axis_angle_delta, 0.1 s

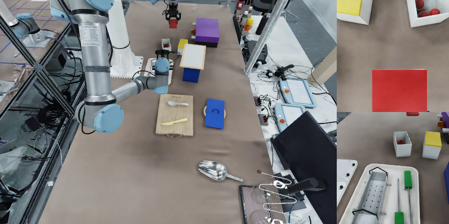R 323 -197 176, -7 70 -71, 100 9 -1, 45. L 360 475 135, 2 5 -100, -100 -4 -2, 70. Camera 419 -1121 994, -3 57 -82, 100 7 1

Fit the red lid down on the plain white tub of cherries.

right position: 0.0 0.0 0.0; gripper: 4.5
left position: -0.1 -0.5 0.6; rotation: 0.43 -0.69 0.58 0.2; gripper: 3.0
